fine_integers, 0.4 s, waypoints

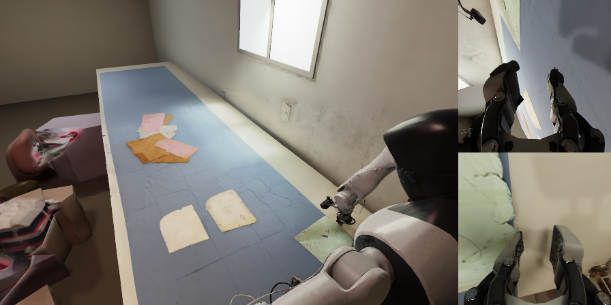R 375 -270 16, 5 -26 -96, 16 -95 26, 35. L 190 196 65, 45 -77 -45, -22 39 -89, 33. Camera -166 680 1077, 76 -35 -55, -42 -91 0
37517,-26996,1622,28677,2359,457,3460,19041,19635,6527,-6349,23822,-14680,3272

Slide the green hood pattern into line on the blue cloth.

37331,-25140,1614,28645,2692,493,3554,19024,19658,6527,-6337,23818,-14696,3353
